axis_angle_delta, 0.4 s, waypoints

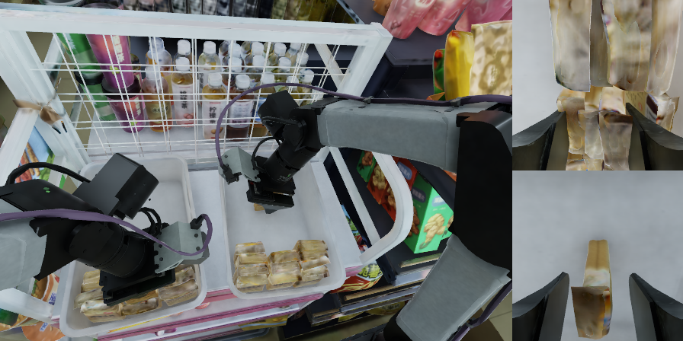R 332 -187 45, 4 37 -93, 99 -12 -1, 52. L 220 76 56, -7 -36 -93, -100 4 5, 42. Camera 61 -2 566, 54 -28 -80, -28 -95 15

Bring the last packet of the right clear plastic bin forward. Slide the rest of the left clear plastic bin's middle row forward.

right position: -0.3 -0.2 -0.2; rotation: 0.09 0.65 -0.75 0.6; gripper: 5.2
left position: 0.2 0.1 -0.6; rotation: -0.62 -0.79 0.04 0.6; gripper: 3.1
